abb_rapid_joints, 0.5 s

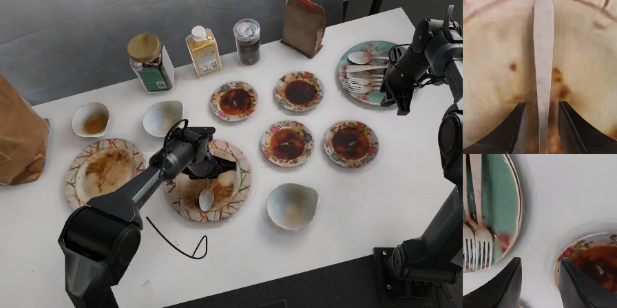R joints -4 111 -84 7 64 83, 384 -405 108, 14 9 -99, -95 28 -11, 29. L joints -37 116 -80 5 50 -22, 343 68 25, 11 -3 -99, -28 -96 0, 22. Camera -19 -13 838, 44 1 -90, -23 -97 -12
T_ROB_R: MoveAbsJ [-3.8,111.1,-84.0,6.9,63.6,82.7], vmax, fine, tool0;
T_ROB_R: g_MoveTo 29.5;
T_ROB_L: MoveAbsJ [-37.3,116.3,-79.6,4.9,50.2,-21.9], vmax, fine, tool0;
T_ROB_L: g_MoveTo 22.2;

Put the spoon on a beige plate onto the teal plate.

T_ROB_R: MoveAbsJ [22.8,107.0,-79.1,2.9,64.4,77.1], vmax, fine, tool0;
T_ROB_R: g_MoveTo 29.9;
T_ROB_L: MoveAbsJ [-27.5,93.0,-62.8,4.8,52.4,-21.6], vmax, fine, tool0;
T_ROB_L: g_MoveTo 22.7;
